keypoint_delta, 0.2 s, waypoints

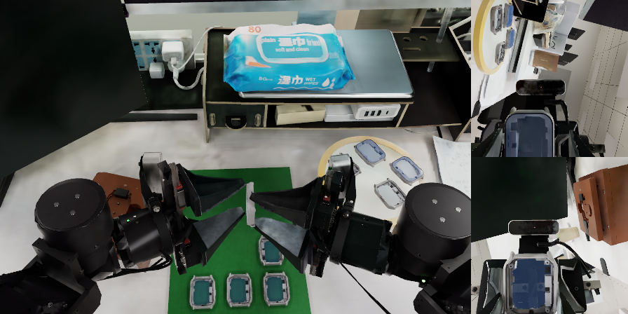R 28 422 232, -92 12 37, 3 97 -24, 36. L 0 422 245, 89 10 44, 0 -98 22, 48. Camera 604, 0 80 60, 100 0 0

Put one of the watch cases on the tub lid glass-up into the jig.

R500498500501509500499488506 L500500501500496500501504498
